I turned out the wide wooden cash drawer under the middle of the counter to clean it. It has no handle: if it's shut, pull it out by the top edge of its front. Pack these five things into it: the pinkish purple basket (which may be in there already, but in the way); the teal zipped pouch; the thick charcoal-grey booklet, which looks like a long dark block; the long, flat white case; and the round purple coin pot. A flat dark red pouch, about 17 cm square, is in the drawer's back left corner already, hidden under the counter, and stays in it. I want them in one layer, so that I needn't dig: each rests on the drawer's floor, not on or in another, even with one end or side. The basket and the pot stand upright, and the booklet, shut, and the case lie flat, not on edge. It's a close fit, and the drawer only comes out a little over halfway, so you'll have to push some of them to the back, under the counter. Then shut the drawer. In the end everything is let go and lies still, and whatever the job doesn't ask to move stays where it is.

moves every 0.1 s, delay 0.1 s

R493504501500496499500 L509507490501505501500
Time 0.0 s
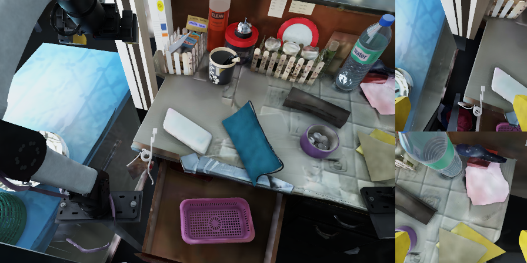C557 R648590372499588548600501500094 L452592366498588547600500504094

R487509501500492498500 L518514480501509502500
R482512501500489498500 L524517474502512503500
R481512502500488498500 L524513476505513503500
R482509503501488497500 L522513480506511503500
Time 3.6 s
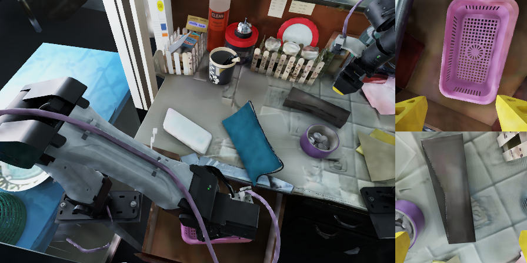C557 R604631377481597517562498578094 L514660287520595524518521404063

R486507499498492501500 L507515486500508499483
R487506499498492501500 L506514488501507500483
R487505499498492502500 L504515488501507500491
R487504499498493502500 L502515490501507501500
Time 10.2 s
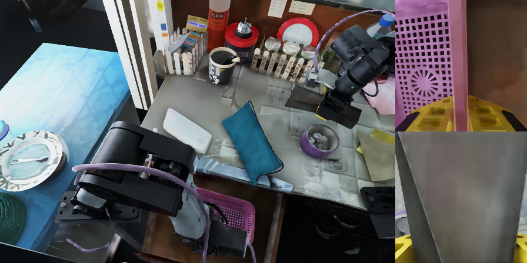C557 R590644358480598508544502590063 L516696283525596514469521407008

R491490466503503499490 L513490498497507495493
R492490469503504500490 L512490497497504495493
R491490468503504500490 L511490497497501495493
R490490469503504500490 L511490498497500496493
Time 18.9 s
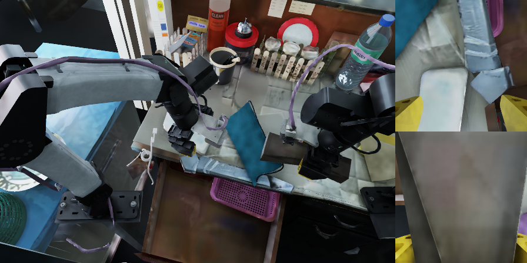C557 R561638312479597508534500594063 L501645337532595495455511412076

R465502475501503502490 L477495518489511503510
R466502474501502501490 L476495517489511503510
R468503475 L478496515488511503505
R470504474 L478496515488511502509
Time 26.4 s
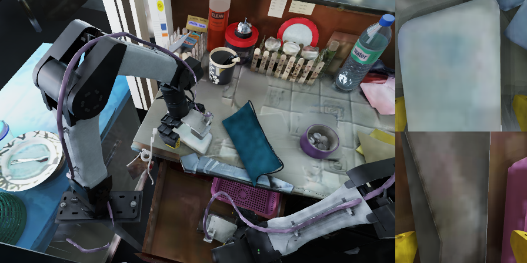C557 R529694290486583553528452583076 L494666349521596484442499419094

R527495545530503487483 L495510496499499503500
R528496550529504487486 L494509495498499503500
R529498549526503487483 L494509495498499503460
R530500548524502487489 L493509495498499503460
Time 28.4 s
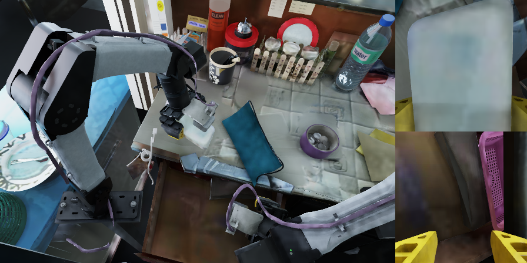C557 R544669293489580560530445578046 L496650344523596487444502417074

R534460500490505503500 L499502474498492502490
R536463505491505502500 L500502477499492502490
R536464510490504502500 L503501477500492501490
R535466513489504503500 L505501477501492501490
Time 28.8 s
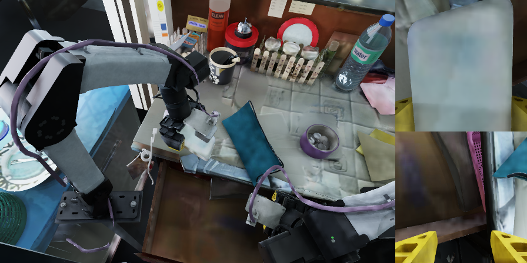C557 R551657293485584552534455582046 L497651335522596485449498414074

R534472515490503502500 L504501480501492500490
R534474516490502503500 L504501480501491500490
R535477517490501503500 L504501481501491500490
R534480517491500502500 L504501481501492500490
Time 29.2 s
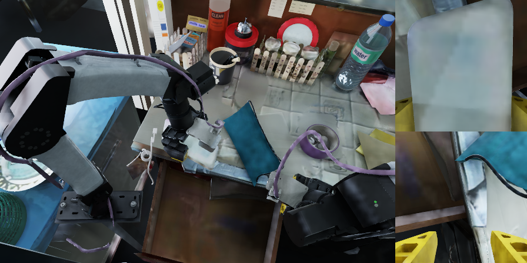C557 R561647300482588544541466585046 L499651327522596486455497411074

R533480519491500503500 L503501488501494500490
R532482520490499502500 L501501496502495500490
R534485521491499501500 L500501500502496500490
R533486524490499502500 L499501500502497500490
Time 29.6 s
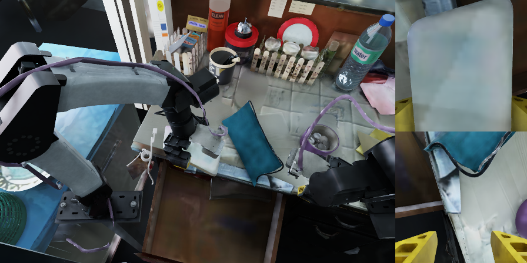C557 R570641309478590537545476586046 L499651325523596487458497409074

R533488524490498502500
R531491523490498501500
R528494523490496501500
R526497523490495501500
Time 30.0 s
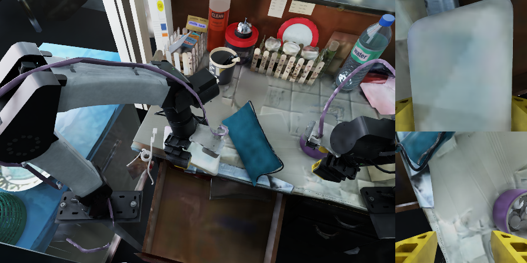C557 R577636319475592531549484586046 L499651325522597487459497409074

R524499521490495501500
R516499509492494501500
R511500504492493501500
R510502503492493501500
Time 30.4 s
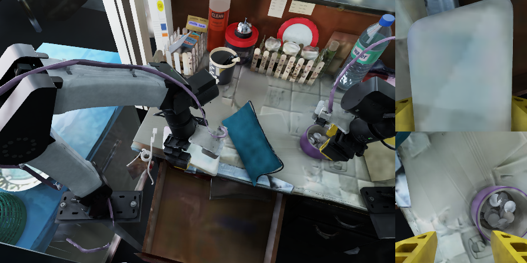C557 R583635328474593525550491586046 L499651325523597488460499409074

R512501506492495501500
R510500504494496501500
R508500500494495502500
R506499498495495502500
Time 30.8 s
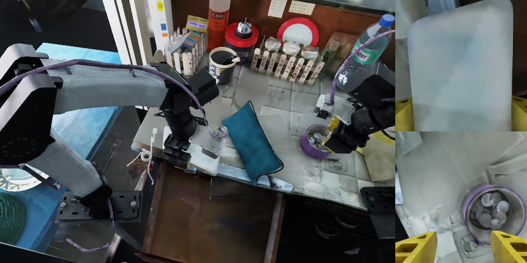C557 R585636332474594521550494586046 L499651325523597489460499409074

R506499499495496502500
R505499498495497502500
R505498499495497502500
R504498498496497502500
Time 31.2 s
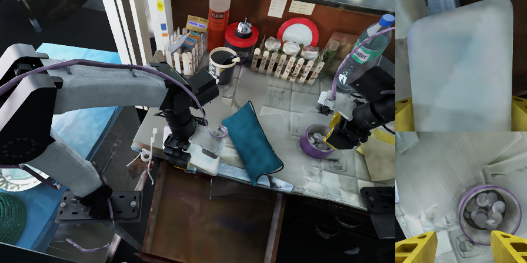C557 R587636335473594519549497587046 L499651325523597489460499409074

R502498496496497501500
R500498493496497501500
R500498493497498501500
R500498493497499501500
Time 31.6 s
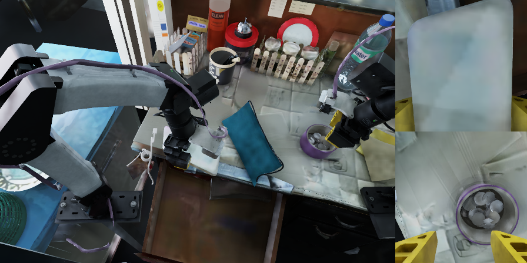C557 R588636335473595518548497587046 L499651325523597489460499409074

R499497494497499502500
R500497494497499502500
R500497494497499502500
R500497494497499501500
R499497494497499501500
R499497494497499501500
R499497494498499502500
R499497494498499502500
R499497494498499502500
R499497494498499502500
R499497494498499502500
R499497495
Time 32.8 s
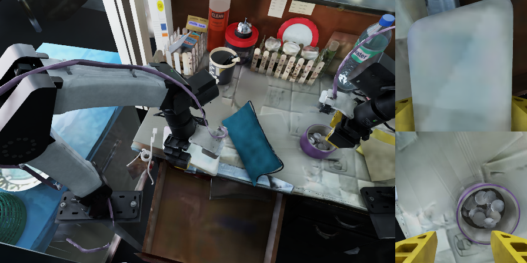C557 R587636335472595517548498588046 L499651325523597489460499409074

R500497496
R500498497
R500499498
R500499498
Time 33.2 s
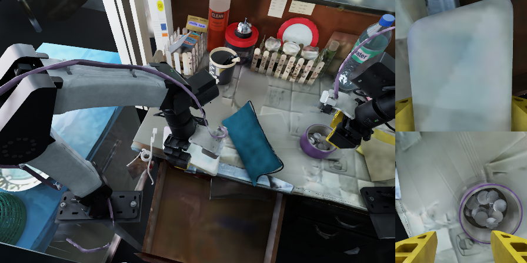C557 R588636334472595516548500588046 L499651325523597489460499409074

hold
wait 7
R502514497497500495500 L501502486500499500490
R504529495495500490500 L503505472500497500490
R506543493492500485500 L504506461500495500490
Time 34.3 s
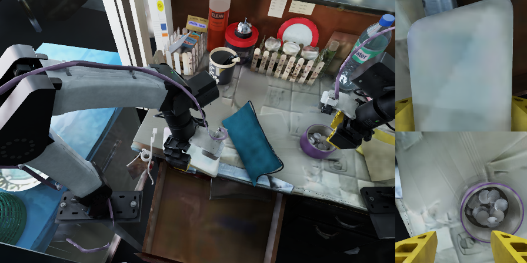C557 R588639333476596512547501588046 L499652318522597487458498409074

R507548494491501482500 L505507461501492500490
R506543497492501482500 L507507464501489500490
R503535500494501483500 L508508467502488499490
R503531501497501488500 L507516472502487500490
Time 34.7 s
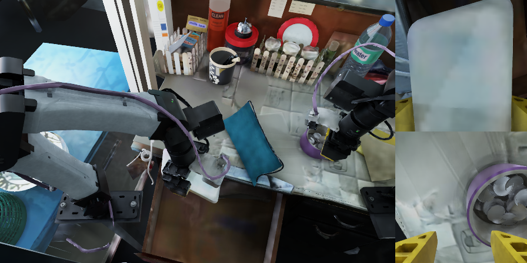C557 R590652330494600501547502588046 L500655303521597487460497409074

R502526503500501494500 L506525477502487501490
R501523505503501498500 L507531480502487502490
R504523503502501498500 L508538488502489501490
R504523502501501497500 L509543495502492499490
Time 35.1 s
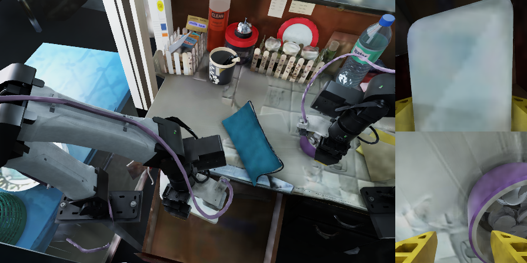C557 R589658330495600501547501588046 L498665295517598488466495406074

R504520502 L510545501502493497490
R503517503 L512544504503495495490
R504514502 L515543505503497494490
R505513501 L516541506503497493490
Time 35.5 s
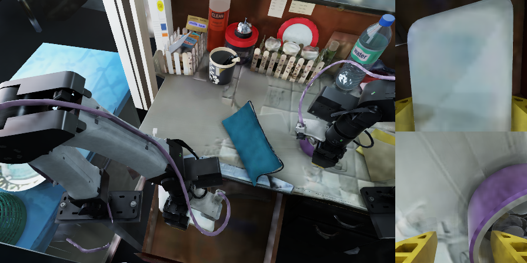C557 R588660331495600502547501588046 L497680294515598489469494405074

R506511501 L516542508503498493490
R507510500501501497500 L515543510502498493490
R507508500501501497500 L515542511502498493490
R507508500501501497460 L518539513502499492490
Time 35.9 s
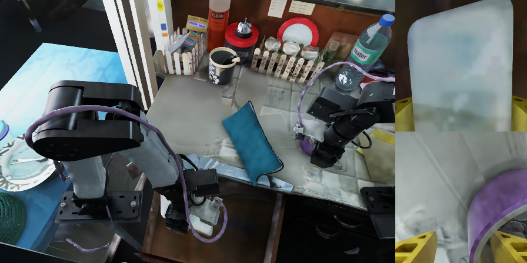C557 R588661331494600502547501588035 L497694295515598489470494405074

R506506501501500497460 L522536516501499491490
R506506500500500497476 L524526517501500490490
R506506499499500497491 L525517518501500491490
R506505500500500497492 L524507513501501491490
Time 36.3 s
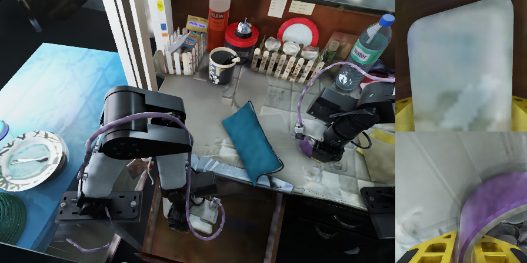C557 R588661332494600503547500588010 L500702299520598490471496404074

R506505500500500498492 L517504508501501494490
R503491502501500499492 L508503504501501497514
R500477504502500501492 L504504502500501498514
R499466504 L504483500508501500512
